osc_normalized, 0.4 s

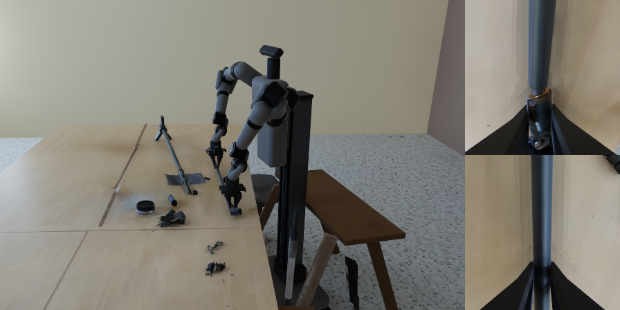R 209 -181 25, 4 19 -98, 99 -17 1, 15. L 283 269 19, 1 3 -100, -99 11 0, 20. Camera 822 1764 833, -32 -88 -34, -94 34 0

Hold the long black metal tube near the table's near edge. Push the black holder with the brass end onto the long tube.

[-0.002, -0.005, -0.018, 0.000, 0.000, 0.000, 1.00, 0.016, 0.021, -0.011, -0.008, 0.003, -0.088, 1.00]
